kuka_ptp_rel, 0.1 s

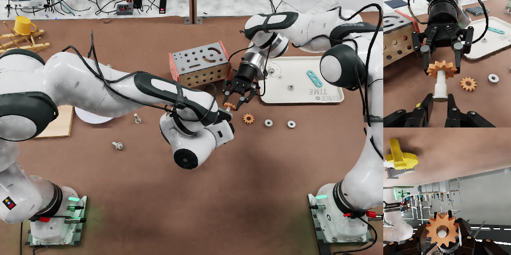R joints 16 45 6 -94 50 74 39, 346 -140 156, -88 46 -16, -47 -88 9, 50. L joints -44 25 -31 -118 102 138 -124, 288 -107 151, 68 -39 -62, -50 -87 0, 24. Camera -188 -2 1049, 44 2 -90, -1 -100 -2

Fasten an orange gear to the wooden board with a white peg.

R: PTP_REL {A1 0.05, A2 -0.03, A3 -0.04, A4 -0.08, A5 0.00, A6 0.02, A7 -0.05}
R: GRIP(10.3)
L: PTP_REL {A1 -0.02, A2 0.07, A3 0.02, A4 0.08, A5 0.00, A6 -0.04, A7 0.01}
L: GRIP(0.0)
